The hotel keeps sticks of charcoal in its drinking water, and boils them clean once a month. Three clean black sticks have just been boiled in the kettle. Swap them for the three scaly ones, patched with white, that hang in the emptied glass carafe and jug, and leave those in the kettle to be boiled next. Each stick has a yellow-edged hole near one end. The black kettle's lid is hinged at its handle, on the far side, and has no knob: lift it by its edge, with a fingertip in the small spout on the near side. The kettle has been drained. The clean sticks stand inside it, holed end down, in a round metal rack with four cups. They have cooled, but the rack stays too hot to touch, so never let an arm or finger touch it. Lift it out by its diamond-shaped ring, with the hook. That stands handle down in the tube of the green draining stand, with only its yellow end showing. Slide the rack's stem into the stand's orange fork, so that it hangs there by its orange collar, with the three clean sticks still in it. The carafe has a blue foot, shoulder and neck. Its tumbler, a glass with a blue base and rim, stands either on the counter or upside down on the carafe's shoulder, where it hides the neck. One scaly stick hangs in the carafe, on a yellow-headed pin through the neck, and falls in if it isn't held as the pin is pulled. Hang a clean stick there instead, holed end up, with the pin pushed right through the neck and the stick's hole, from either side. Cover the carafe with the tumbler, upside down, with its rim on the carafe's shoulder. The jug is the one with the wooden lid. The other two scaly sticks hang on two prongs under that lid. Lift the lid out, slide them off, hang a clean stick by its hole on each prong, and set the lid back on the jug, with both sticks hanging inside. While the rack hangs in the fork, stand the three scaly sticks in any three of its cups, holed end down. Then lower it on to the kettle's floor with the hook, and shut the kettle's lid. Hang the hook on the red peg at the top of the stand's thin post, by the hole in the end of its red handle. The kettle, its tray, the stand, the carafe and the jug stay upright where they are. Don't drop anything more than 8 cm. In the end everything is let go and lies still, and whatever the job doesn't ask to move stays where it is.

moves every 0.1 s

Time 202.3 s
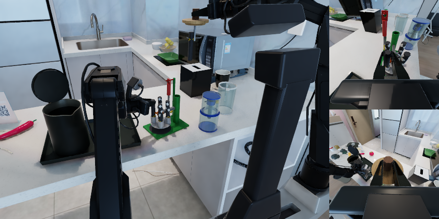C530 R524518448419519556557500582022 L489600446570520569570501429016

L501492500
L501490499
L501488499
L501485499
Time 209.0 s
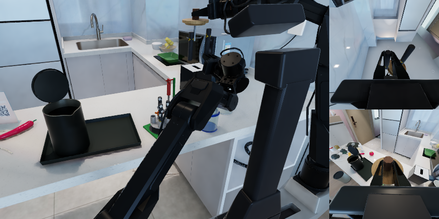C530 R524518448419519556557500582022 L537552450458478588410499457016

L499502501
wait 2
L498502500
L496503500
L494502500
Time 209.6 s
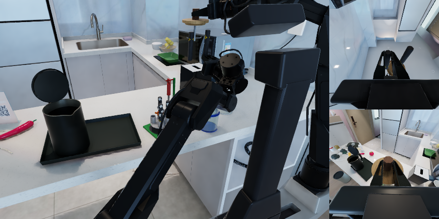C530 R524518448419519556557500582022 L536554450458479588410499457016

L493499499
L495496498
L497496499
L499496499
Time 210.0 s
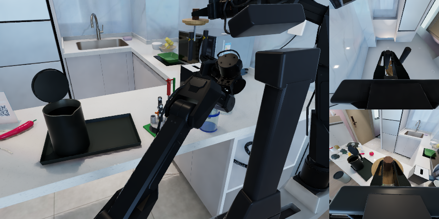C530 R524518448419519556557500582022 L535554450458479588410499457016

L499498499
L500498499
L500497500
L500497500
hold
L501498497
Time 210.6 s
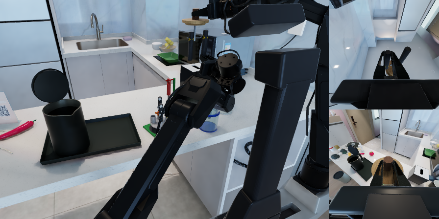C530 R524518448419519556557500582022 L535553450458478588410499457016

L502498495499501500490
L499498496
L496498498
L496499499
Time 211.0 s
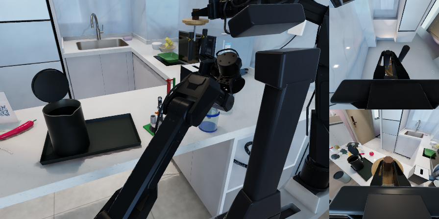C530 R524518448419519556557500582022 L534553449459479589409499458016

L496500499
L495501499
L495501499
L495501499
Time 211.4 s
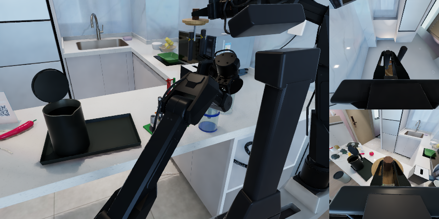C530 R524518448419519556557500582022 L532553449459479589409499458016

L494501499
L496500499
L498499500
hold
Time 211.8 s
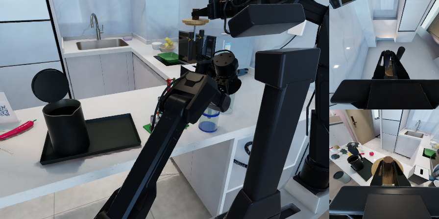C530 R524518448419519556557500582022 L531553449459479589409499458016

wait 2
L497501499
L493502498
L491501498
L492499498
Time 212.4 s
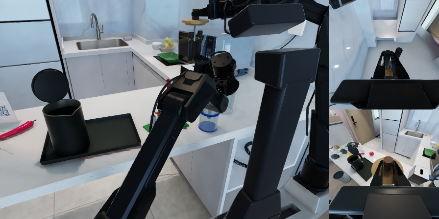C530 R524518448419519556557500582022 L529554448459479589409499458016

L495501499
L498502500
L500502501
hold
